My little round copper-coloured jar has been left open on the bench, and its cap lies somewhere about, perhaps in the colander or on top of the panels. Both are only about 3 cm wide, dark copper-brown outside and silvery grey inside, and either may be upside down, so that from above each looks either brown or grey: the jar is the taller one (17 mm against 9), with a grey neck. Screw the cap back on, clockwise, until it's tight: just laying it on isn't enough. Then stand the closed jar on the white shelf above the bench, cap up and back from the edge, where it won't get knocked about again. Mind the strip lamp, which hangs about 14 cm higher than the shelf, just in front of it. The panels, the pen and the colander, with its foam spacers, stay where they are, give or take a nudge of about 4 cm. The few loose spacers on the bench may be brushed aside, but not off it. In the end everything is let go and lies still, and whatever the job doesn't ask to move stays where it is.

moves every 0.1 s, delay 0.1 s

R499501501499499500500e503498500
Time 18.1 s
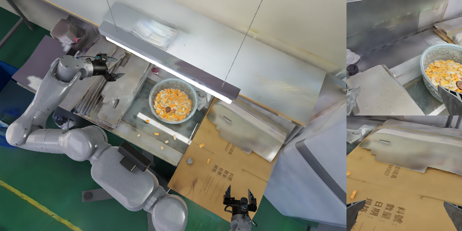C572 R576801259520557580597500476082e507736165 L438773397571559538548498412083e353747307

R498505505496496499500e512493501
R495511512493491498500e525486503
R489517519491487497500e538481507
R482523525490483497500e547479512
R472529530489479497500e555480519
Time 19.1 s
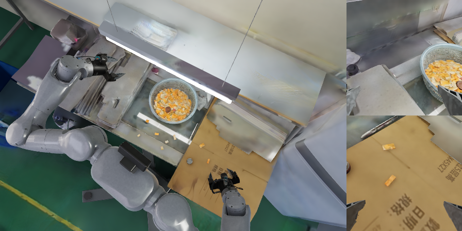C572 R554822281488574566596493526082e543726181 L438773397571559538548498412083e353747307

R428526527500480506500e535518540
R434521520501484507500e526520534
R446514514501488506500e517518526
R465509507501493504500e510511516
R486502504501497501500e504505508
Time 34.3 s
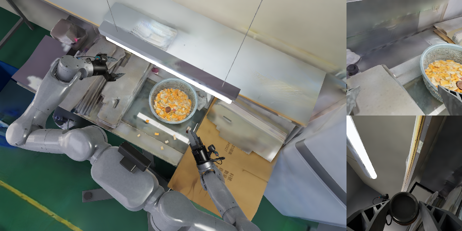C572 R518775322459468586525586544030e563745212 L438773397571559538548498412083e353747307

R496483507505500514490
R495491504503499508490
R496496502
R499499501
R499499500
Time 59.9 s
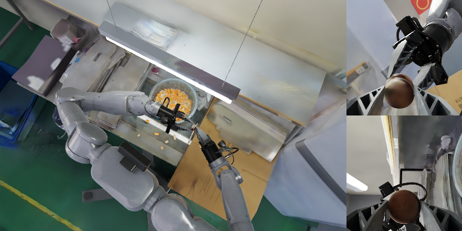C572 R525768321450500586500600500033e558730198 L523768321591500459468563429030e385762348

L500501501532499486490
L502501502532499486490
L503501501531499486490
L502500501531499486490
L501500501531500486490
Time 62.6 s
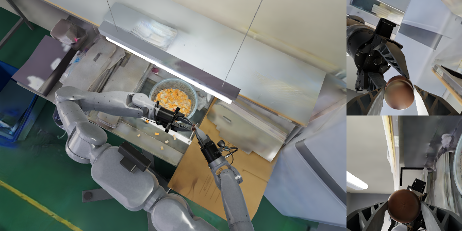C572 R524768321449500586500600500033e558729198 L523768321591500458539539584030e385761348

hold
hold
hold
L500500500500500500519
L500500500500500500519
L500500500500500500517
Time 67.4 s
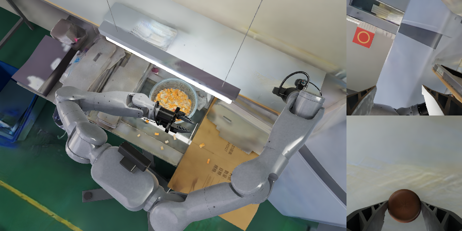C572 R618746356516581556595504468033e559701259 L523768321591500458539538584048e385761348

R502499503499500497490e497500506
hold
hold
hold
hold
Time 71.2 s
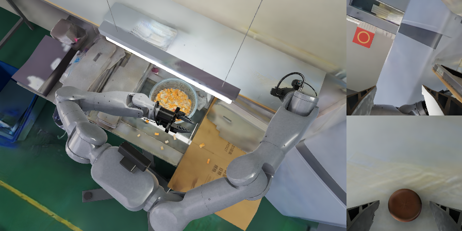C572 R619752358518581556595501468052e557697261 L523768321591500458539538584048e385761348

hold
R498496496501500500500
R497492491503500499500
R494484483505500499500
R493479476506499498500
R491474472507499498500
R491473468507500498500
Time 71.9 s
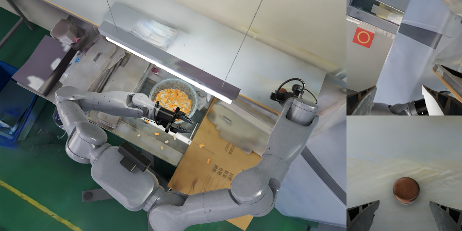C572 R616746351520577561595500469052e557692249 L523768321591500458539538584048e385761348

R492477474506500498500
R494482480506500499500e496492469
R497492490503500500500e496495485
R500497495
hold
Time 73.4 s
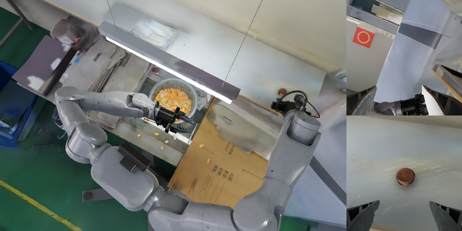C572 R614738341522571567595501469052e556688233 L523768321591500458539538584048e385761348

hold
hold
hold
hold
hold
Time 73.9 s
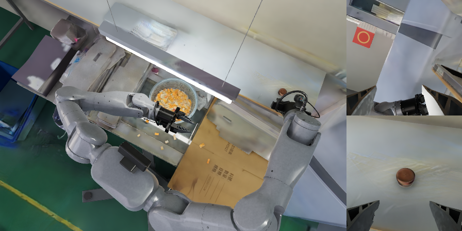C572 R614738341522571567595501469052e556688233 L523768321591500458539538584048e385761348

done
